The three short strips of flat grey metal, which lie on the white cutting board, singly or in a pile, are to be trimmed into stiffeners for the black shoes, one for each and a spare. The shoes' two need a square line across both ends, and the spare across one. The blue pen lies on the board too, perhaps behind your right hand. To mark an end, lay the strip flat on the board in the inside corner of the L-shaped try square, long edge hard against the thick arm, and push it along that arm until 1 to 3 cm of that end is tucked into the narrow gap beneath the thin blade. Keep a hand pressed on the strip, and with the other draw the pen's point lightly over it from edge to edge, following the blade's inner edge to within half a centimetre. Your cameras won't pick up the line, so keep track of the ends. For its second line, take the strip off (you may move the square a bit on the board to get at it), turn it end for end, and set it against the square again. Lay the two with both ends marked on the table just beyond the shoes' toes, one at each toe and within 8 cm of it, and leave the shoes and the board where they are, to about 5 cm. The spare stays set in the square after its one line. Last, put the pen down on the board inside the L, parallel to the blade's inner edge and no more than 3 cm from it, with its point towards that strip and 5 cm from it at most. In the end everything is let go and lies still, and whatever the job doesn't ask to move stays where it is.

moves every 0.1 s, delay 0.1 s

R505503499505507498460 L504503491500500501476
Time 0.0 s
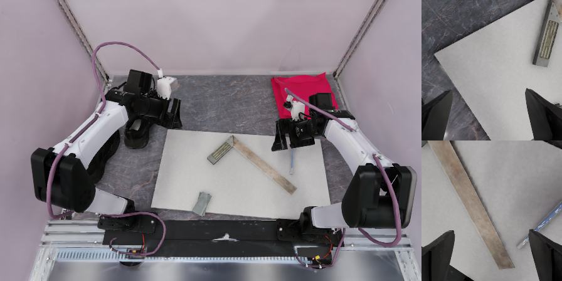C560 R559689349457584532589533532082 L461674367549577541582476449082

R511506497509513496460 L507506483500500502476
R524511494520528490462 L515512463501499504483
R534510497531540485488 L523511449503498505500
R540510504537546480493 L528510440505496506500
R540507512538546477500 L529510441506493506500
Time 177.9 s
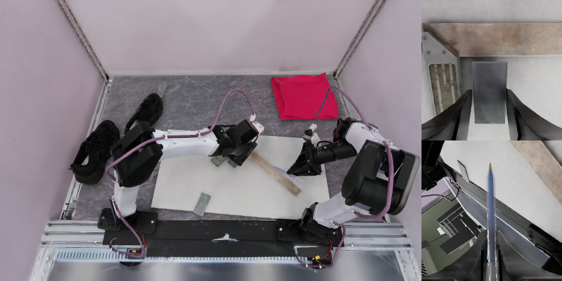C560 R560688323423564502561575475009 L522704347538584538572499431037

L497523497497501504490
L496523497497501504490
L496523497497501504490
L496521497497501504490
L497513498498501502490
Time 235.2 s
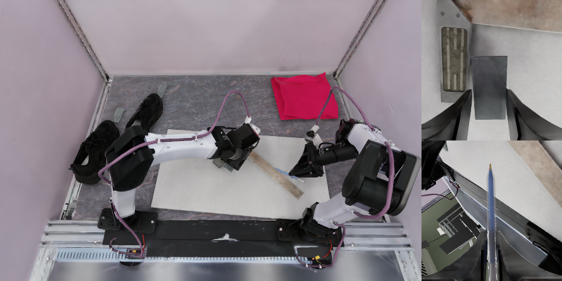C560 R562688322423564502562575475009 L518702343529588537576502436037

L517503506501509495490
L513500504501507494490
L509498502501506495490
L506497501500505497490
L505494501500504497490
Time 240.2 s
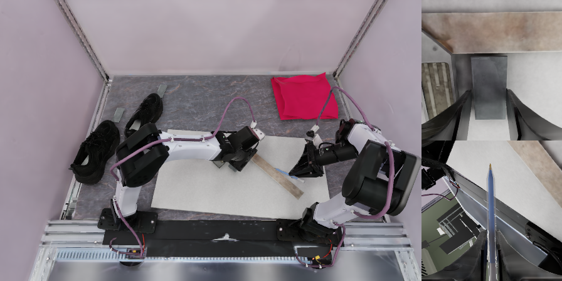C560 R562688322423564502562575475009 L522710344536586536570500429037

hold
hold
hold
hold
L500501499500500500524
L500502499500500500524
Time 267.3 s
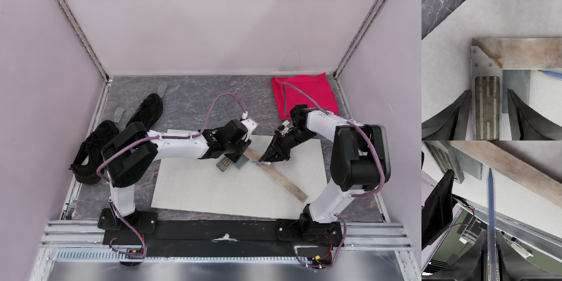C560 R540696337435575489568552449009 L520704353547575547572499430040

L497504498
L497504498
R499499497 L497504498499500501520
R498499495 L497503498499500501520
R496496492 L498497498499500501515
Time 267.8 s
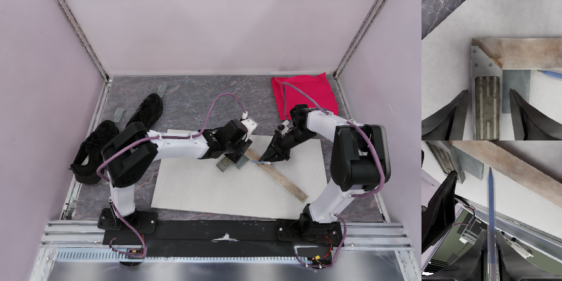C560 R540696337434575490568553449009 L520704353547575547572499430052

R495495489 L497491498
R498489486499500499493 L497485498
R500485483 L499478500
R503485481500496492493 L499473499
R505486480502492487493 L497470498502500497500
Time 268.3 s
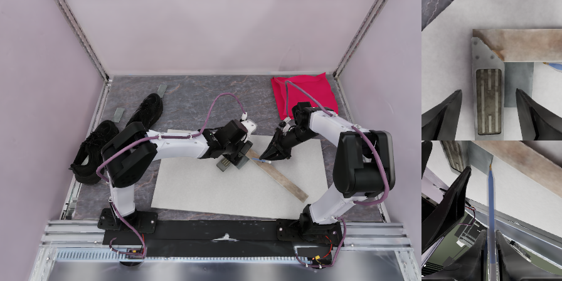C560 R540691337434575494568556453009 L518704352544578545572500430060

R507494483510485477493 L490468492502500497500
R508502486518478470493 L483467488
R510510488526474468493 L480473486
R513514490532472467493 L478482486500500501500
R516516493538471471493 L483494489
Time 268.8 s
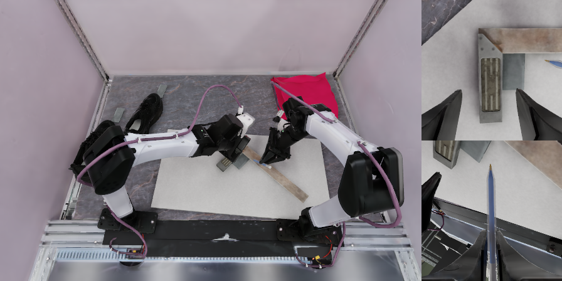C560 R539687332456590501589544485009 L515691350548574547572498430060

R517519495542469474493 L487502492499500504500
R518520498546468480493 L491505494499500503500
R516518503549466486493 L493503495
R514516507550465493493 L494502496
R510512510550463498493 L495502496
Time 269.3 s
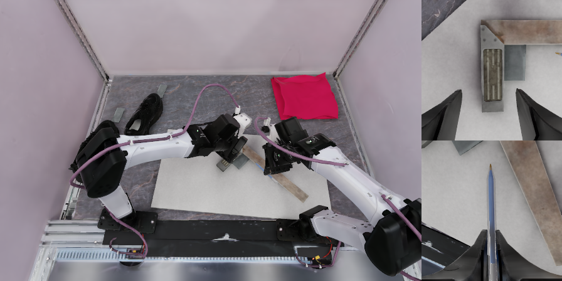C560 R543692325465589530590523536009 L513691349547575547572499430060

R505509512542468500493 L496501497
R501506512533473501493 L498499498
R499509513521483501493 L499498500
R497514511512490500493
R497522508506494499493
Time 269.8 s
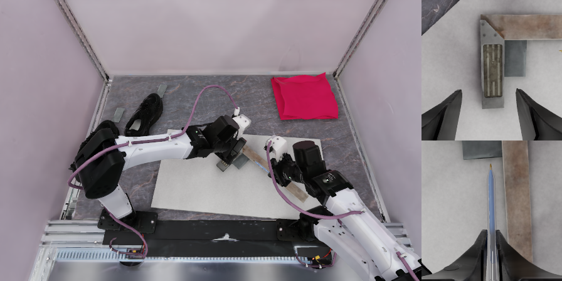C560 R546695326449569551572502570009 L512691348546575546571499430060

R497526507504497499493
R498527507
R499526507
R499520507503501500493
R499516508503501500493
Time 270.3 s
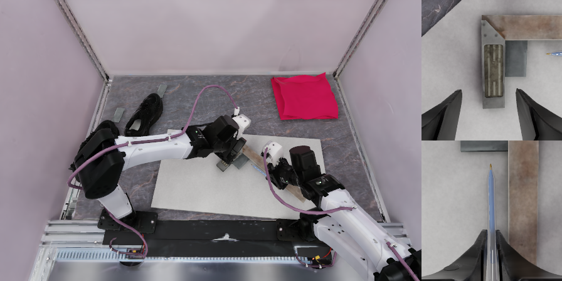C560 R545704326448570549569501572009 L512691348546575547572499430060

R500514506503501500493
R500514505
R501514504
R501512504
R501510503
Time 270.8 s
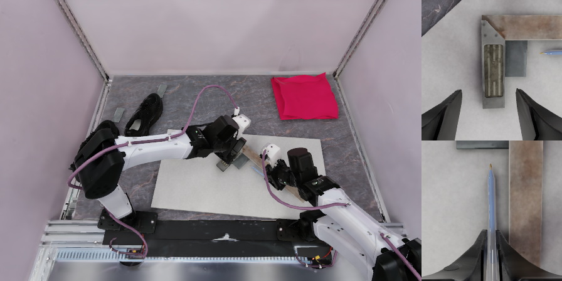C560 R545707327447569550569501572009 L512691348546575547572499430060

R502508502
R502507502
R502508501
R502508501
R503507501
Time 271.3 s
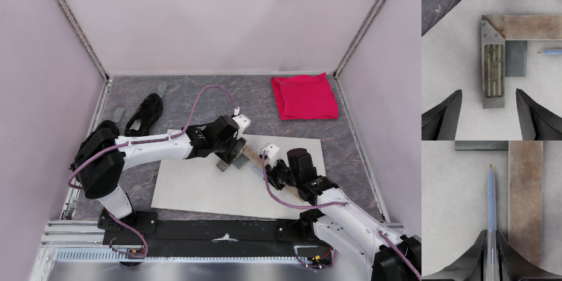C560 R544708328447568550569500572009 L512691348546575547572499430060

R502504501
R503503500
R503503500
R503503499
R503503499
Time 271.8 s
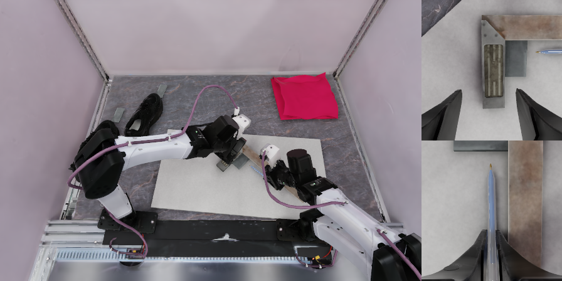C560 R544708328447568551569499572009 L511691348546575547572499430060

R502502499
R502502499
R502502499
R502502499
R502502499
R502502499
R502502499
R502502499
R502502499
R502502499
R502503499499501499514
R501504499499501499510
R501504499499501500509
R496499500
R496492499
R496485499
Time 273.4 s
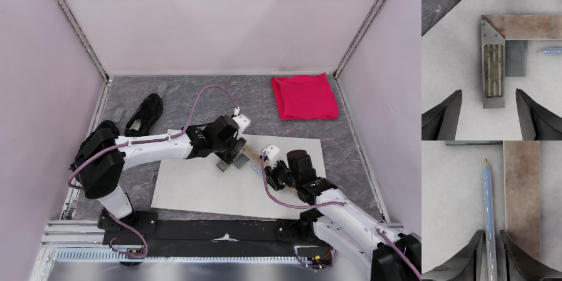C560 R546710328450569552571498571019 L511691348546575547572499430060

R496473499
R496462498
R493450501501498503500
R492444503503497504500
R492451501502497504500
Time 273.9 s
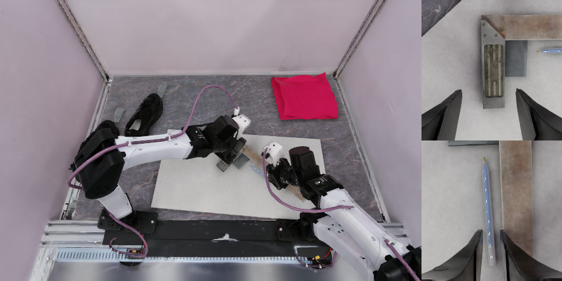C560 R547702327452571552572498570019 L511691348546575547572499430060

R493460499500497504500
R492472498500497504500
R492479499501497504500
R491483501502496504500
R490482503503497505500
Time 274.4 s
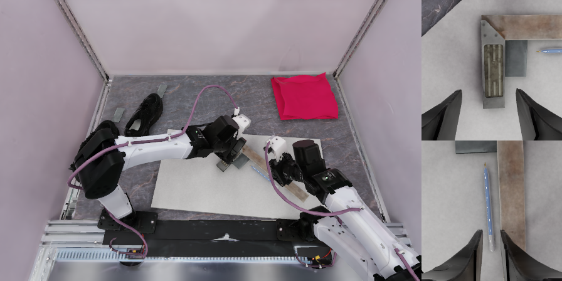C560 R548695326453573550572499570019 L511691348546575547572499430060

R489480505505497505500
R489480506505497506500
R490481506505497505500
R491486504504497505500
R493492502502498504500
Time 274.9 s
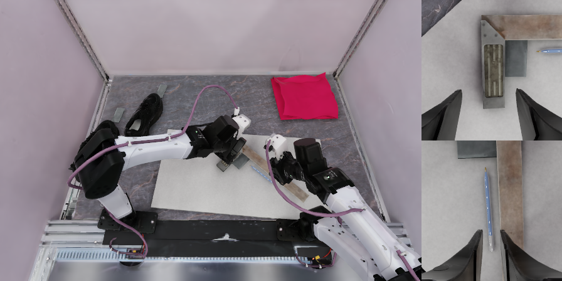C560 R547692327452571551571498570019 L511691348546575547572499430060

R494497500501498503500
R496498501
R498499501
hold
hold
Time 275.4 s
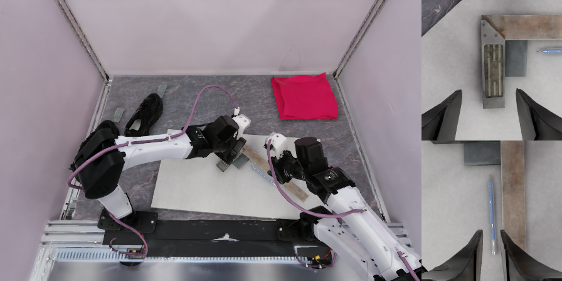C560 R545690328448569551570500571019 L511691348546575547572499430060

hold
hold
hold
hold
hold
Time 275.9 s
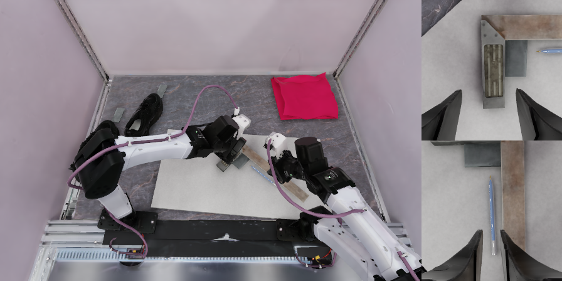C560 R545690328448568551570499571019 L511691348546575547572499430060

hold
hold
hold
hold
hold
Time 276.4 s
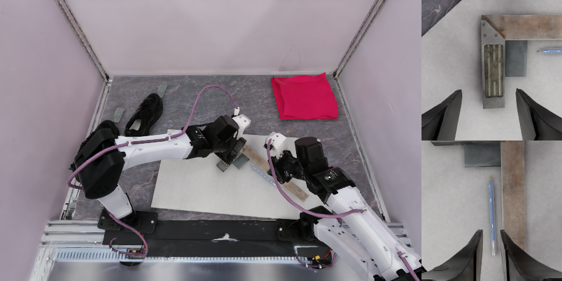C560 R545690328448568551570499571019 L511691348546575547572499430060

hold
hold
hold
hold
hold
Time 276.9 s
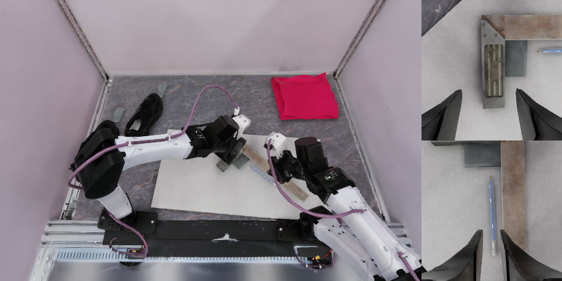C560 R545690328448568551570499571019 L511691348546575547572499430060

done
